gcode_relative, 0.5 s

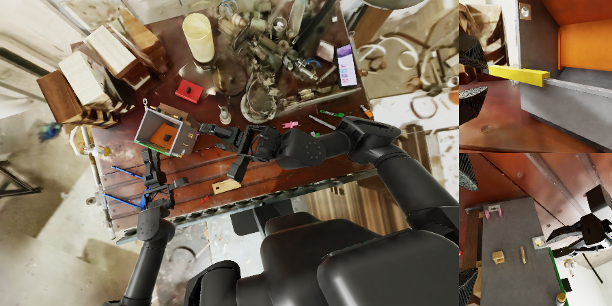R 371 219 130, 32 75 -58, 52 38 77, 95. L 401 470 56, 97 6 -24, -24 0 -97, 25. Camera 288 136 700, 1 1 -100, -25 -97 -1

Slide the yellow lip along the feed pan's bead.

T1 G91 G1 X0.0 Y0.0 Z0.0 A0.0 B0.0 C0.0 S94.6
T2 G91 G1 X36.9 Y38.7 Z-6.5 A-1.5 B17.2 C-15.5 S25.5
